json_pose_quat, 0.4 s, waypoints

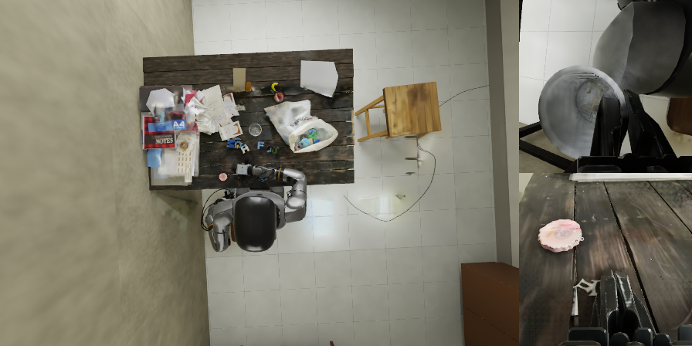R 170 144 8, 11 89 -45, 99 -12 1, 0. L 12 163 -64, 38 -44 -82, -93 -18 -33, 7. Camera 147 -4 849, 0 0 -100, -1 -100 0
{"right": {"position": [0.170, 0.144, 0.008], "rotation": [0.347, -0.633, -0.567, -0.396], "gripper": 0.000}, "left": {"position": [0.012, 0.163, -0.064], "rotation": [0.037, 0.706, -0.639, 0.301], "gripper": 0.007}}

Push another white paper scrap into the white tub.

{"right": {"position": [0.121, 0.159, 0.002], "rotation": [0.352, -0.627, -0.581, -0.380]}, "left": {"gripper": 0.000}}
